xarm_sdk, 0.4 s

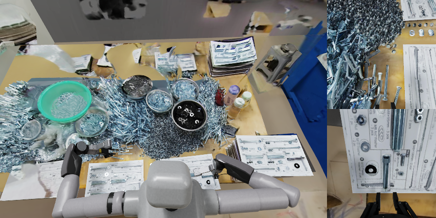R 209 -308 76, 1 -10 -99, 99 11 0, 24. L 359 370 85, 20 -58 -79, -98 -17 -12, 23. Camera -87 44 1363, 53 -2 -85, -1 -100 1
right.set_servo_cartesian([209.2, -307.5, 75.9, 179.9, 5.8, 96.1])
right.set_gripper_position(288)
left.set_servo_cartesian([359.5, 369.6, 85.4, -171.6, -37.0, -85.1])
left.set_gripper_position(273)

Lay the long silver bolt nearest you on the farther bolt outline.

right.set_servo_cartesian([209.1, -307.6, 75.8, 179.9, 5.8, 96.1])
right.set_gripper_position(292)
left.set_servo_cartesian([345.9, 370.9, 57.3, -176.8, -28.9, -95.6])
left.set_gripper_position(265)
